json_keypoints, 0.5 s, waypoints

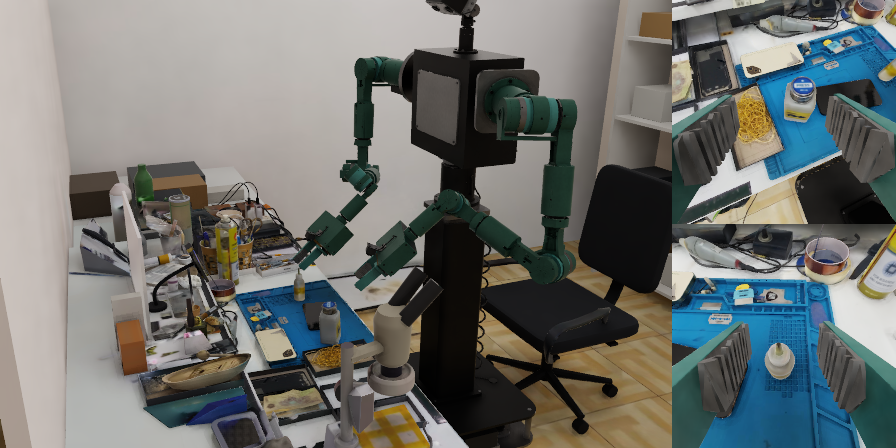R 406 -93 122, 76 4 -65, 5 -100 0, 45. L 346 233 198, 66 -25 -71, -35 -94 0, 60. Camera 937 1680 915, -32 -88 -34, -94 34 0
{"right": {"points": [315.3, -97.6, 200.3, 404.3, -60.6, 121.7, 407.5, -125.9, 121.8]}, "left": {"points": [267.2, 262.9, 282.6, 332.4, 195.5, 197.9, 360.5, 270.0, 197.6]}}

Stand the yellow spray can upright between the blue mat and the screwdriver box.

{"right": {"points": [410.6, -183.2, 305.3, 455.8, -123.2, 202.4, 493.0, -199.8, 209.6]}, "left": {"points": [267.2, 262.9, 282.6, 332.3, 195.1, 197.9, 360.6, 270.2, 197.6]}}
